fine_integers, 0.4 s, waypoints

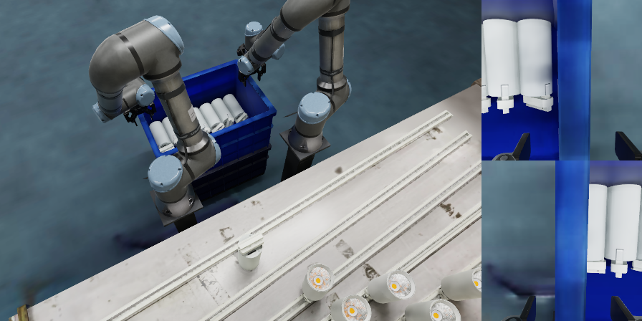R -463 -285 678, 0 0 -100, 3 100 0, 73. L -446 290 677, 1 0 -100, 3 100 0, 81. Camera 570 -327 1803, -47 25 -85, 48 88 0
-46294,-28480,67787,460,31383,-40,7285,-44583,28976,67653,450,31350,61,8079

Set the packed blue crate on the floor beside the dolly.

-48245,-28530,66016,553,31424,-59,4395,-46785,28918,65915,408,31403,82,4353
